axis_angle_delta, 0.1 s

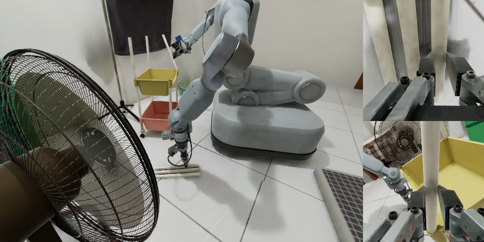R 360 -138 487, 16 95 -27, 87 -27 -41, 15. L 165 409 13, -14 -4 -99, 28 -96 0, 15. Camera 76 1033 657, 16 -85 -50, -98 -19 0

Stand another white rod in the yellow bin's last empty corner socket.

right position: -0.9 0.2 0.2; rotation: -0.20 -0.95 0.25 7.8; gripper: 0.0
left position: -0.1 0.1 0.0; rotation: -0.55 0.82 -0.15 0.5; gripper: 0.4
